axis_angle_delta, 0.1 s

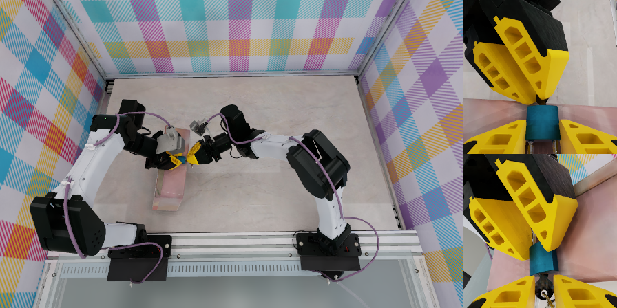R 240 132 179, -41 90 -14, 73 24 -64, 13. L 233 169 194, 2 -66 -75, -100 -4 1, 24. Camera -121 -3 913, 45 1 -89, -1 -100 -1

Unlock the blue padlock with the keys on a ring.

right position: -0.1 0.0 0.5; rotation: 0.12 0.88 0.47 9.1; gripper: 0.0
left position: -0.1 -0.5 0.3; rotation: -0.82 0.02 -0.57 1.8; gripper: 0.0
